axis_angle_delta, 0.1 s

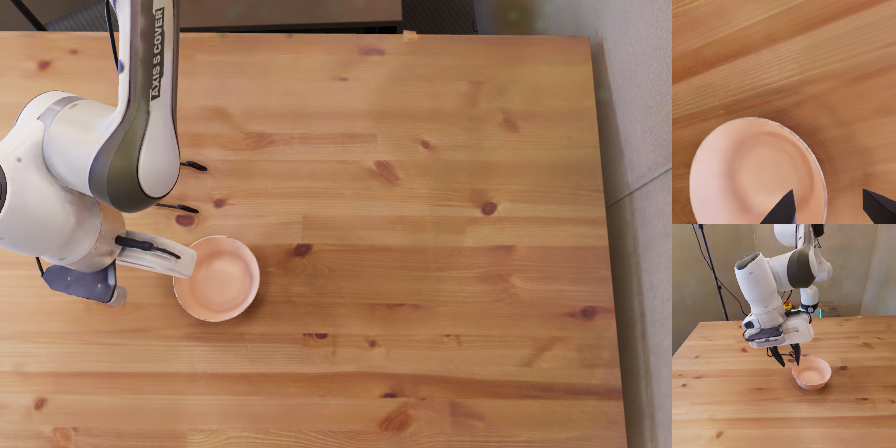R 658 -161 75, 8 28 -96, -26 -92 -29, 49. Camera 815 85 954, -23 0 -97, 4 100 -1

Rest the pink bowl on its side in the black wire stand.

position: -0.3 0.7 -1.9; rotation: 0.57 0.73 0.37 0.1; gripper: 5.0
